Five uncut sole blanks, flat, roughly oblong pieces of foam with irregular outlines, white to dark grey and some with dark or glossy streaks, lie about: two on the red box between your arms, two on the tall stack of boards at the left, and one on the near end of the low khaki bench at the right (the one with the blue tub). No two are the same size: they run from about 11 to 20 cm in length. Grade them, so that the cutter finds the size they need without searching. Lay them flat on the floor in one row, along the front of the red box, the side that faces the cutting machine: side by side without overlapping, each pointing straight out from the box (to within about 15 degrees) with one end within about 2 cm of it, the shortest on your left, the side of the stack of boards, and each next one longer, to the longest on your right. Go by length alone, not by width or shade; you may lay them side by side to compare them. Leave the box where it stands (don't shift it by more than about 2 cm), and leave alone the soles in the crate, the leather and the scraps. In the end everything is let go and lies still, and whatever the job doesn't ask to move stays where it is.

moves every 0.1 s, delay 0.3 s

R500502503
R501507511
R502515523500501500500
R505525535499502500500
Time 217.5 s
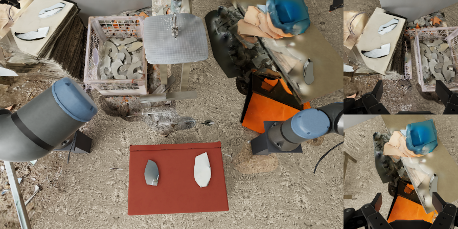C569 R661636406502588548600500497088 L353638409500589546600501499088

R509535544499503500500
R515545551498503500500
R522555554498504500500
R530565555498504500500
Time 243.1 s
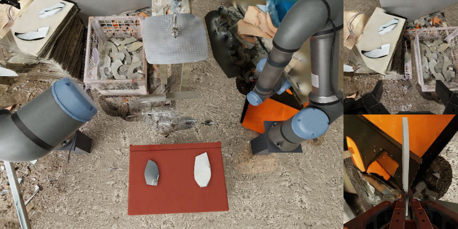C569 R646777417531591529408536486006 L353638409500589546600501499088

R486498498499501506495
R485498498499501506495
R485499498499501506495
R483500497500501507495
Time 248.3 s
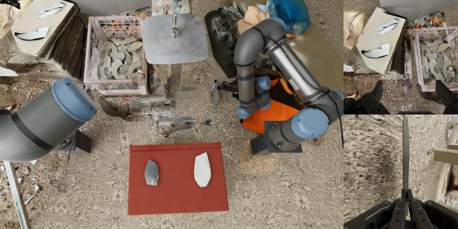C569 R584795411434570527429430504006 L353638409500589546600501499088

R499503500500501505495
R500503500500501505495
R500502500499501503495
R500503500
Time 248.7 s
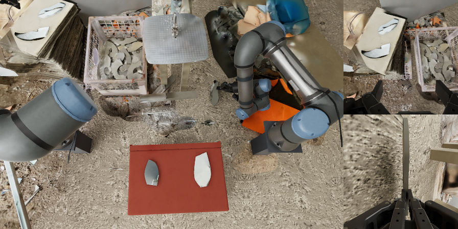C569 R583796411429564528434425505006 L353638409500589546600501499088

R499503499
R499504500
R500504499
R500503500
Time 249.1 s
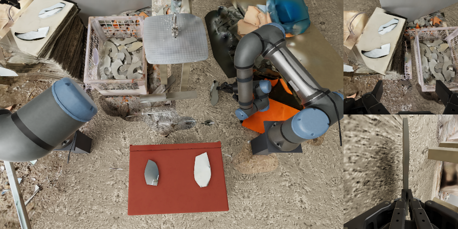C569 R583797411427562528437422506006 L353638409500589546600501499088

R500503499
R499503500
R500503500
R500502500
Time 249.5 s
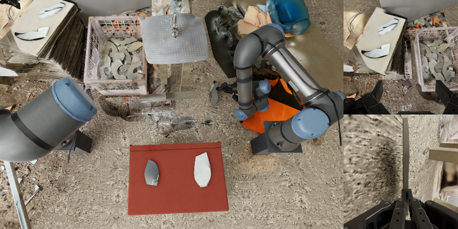C569 R583798411427562528437422507006 L353638409500589546600501499088

hold
hold
hold
hold
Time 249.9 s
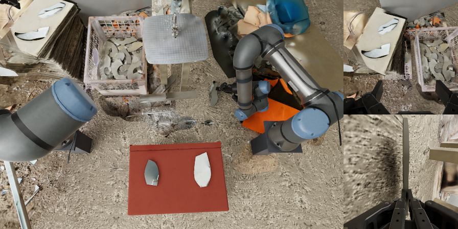C569 R582799411427562528437422507006 L353638409500589546600501499088

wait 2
R500503499496498494540
R500505499491495488540
R500506498487493484540
R500505498487494484540
R500503496487494484540
R499501496488494484540
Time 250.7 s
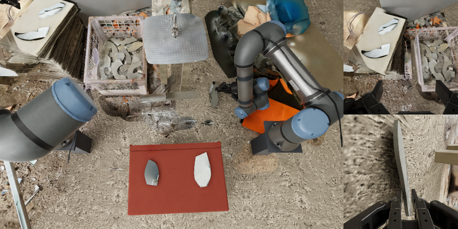C569 R583800410432570521430429510026 L353638409500589546600501499088

R499500495487493484529
R498501494487494484515
R498499494487494484500
R497497493488494485500
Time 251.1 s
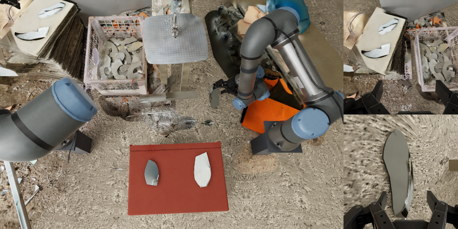C569 R583802409446584502417446515079 L353638409500589546600501499088

R498496496492496490500
R498497496493496492500
R499497496494497492500
R498496495492496490500
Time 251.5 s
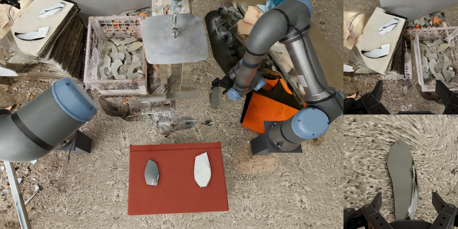C569 R582802406463592484407466516088 L353638409500589546600501499088

R498497497495497493500
R498497497496498495500
R499497497496498495500
R498496496495498494500
